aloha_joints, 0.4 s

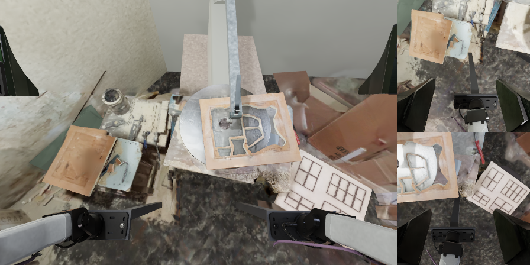R joints -11 86 111 -87 -5 -10, 278 -355 318, 48 -1 -88, 1 -100 1, 87. L joints 11 85 110 -87 5 11, 273 356 320, 48 1 -88, -1 -100 -2, 87. Camera 90 0 611, 32 0 -95, 0 -100 0
[0.190, 1.479, 1.919, -1.515, 0.080, 0.190, 1.00, -0.189, 1.496, 1.930, -1.511, -0.085, -0.178, 1.00]

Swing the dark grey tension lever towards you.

[0.190, 1.479, 1.919, -1.515, 0.080, 0.190, 1.00, -0.171, 1.449, 1.795, -1.323, -0.248, -0.271, 0.78]
